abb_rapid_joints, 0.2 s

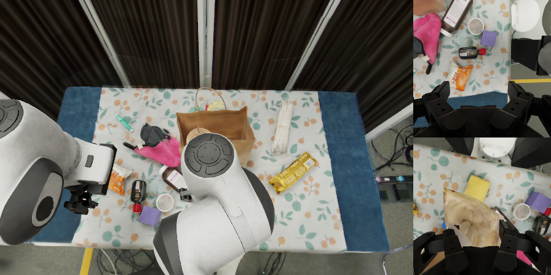R joints 26 -21 9 -150 4 129 152, 333 -17 237, 1 0 -100, -26 97 0, 50. L joints -1 -39 0 -154 1 113 44, 329 246 301, -2 1 -100, -100 2 2, 85. Camera 217 -27 898, 38 4 -92, 7 -100 -2
T_ROB_R: MoveAbsJ [26.2,-20.8,9.1,-149.5,3.9,129.4,152.2], vmax, fine, tool0;
T_ROB_R: g_MoveTo 50.3;
T_ROB_L: MoveAbsJ [-0.5,-39.4,-0.4,-153.8,0.6,112.9,44.5], vmax, fine, tool0;
T_ROB_L: g_MoveTo 85.0;

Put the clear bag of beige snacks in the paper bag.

T_ROB_R: MoveAbsJ [25.2,-23.1,8.0,-142.0,4.9,119.5,148.0], vmax, fine, tool0;
T_ROB_R: g_MoveTo 19.9;
